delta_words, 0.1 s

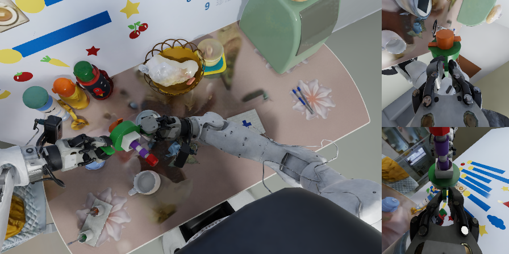R -139 646 164, -83 -54 -16, 36 -74 57, 13. L -212 573 106, 72 60 36, 34 -75 57, 8. Camera 914, 0 97 26, 100 0 0

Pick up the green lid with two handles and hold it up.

R down 1 tipaway 0 open 21 L right 0 tipaway 0 close 8
